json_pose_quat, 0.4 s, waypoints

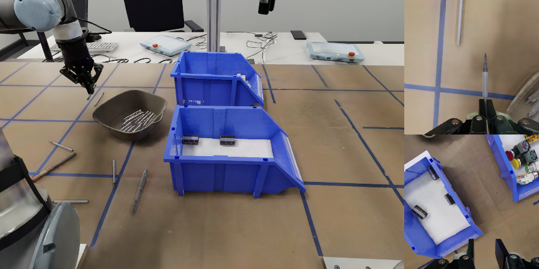R 492 -126 382, 1 0 -100, 86 -50 1, 28. L 580 395 115, 0 0 -100, 13 -99 0, 5. Camera -68 -18 508, 74 5 -67, 5 -100 -2
{"right": {"position": [0.492, -0.126, 0.382], "rotation": [0.001, 0.867, 0.498, 0.004], "gripper": 0.028}, "left": {"position": [0.580, 0.395, 0.115], "rotation": [0.001, 0.998, 0.063, 0.000], "gripper": 0.005}}

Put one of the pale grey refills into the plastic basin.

{"right": {"rotation": [0.001, 0.868, 0.497, 0.004]}, "left": {"position": [0.564, 0.358, 0.142], "rotation": [0.001, 1.000, 0.005, 0.000], "gripper": 0.000}}
